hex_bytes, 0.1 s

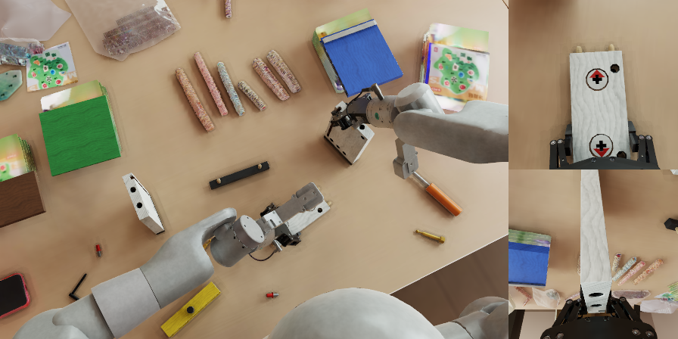R 182 961 409, -33 86 38, -76 0 -65, 20. L 71 1111 203, 40 86 30, 58 1 -81, 64. Camera 1126, 0 96 28, 100 0 0

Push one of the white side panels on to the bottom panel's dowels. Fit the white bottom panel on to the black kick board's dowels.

8008008008037F97FCFFF8297FF7B2800800800AB2
